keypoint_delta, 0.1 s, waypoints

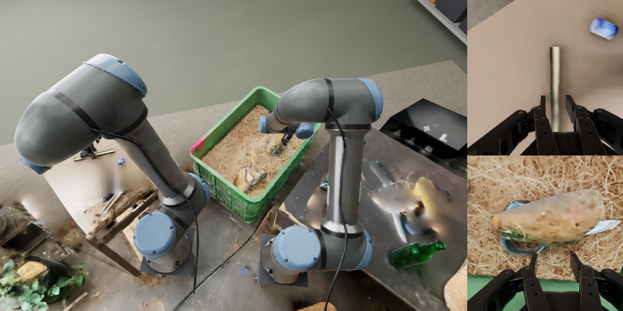R 309 1140 764, 0 100 -1, 57 1 82, 50. L -560 954 560, 0 100 0, 29 0 -96, 32. Camera 973, 2 86 51, 100 -2 0

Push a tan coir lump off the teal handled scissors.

R494523506500499499500499499 L499464500499499505501499496
